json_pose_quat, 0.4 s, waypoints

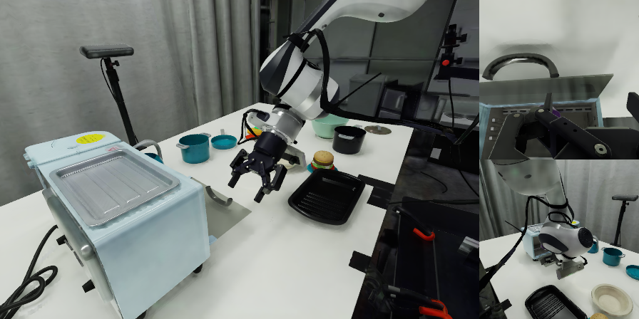R 547 101 81, 17 72 -67, -97 25 2, 88. Camera 289 507 431, 48 -74 -46, -85 -53 -3
{"arm": {"position": [0.547, 0.101, 0.081], "rotation": [0.315, -0.557, 0.725, 0.255], "gripper": 0.088}}

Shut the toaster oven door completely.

{"arm": {"position": [0.510, 0.090, 0.064], "rotation": [0.292, -0.592, 0.711, 0.242]}}
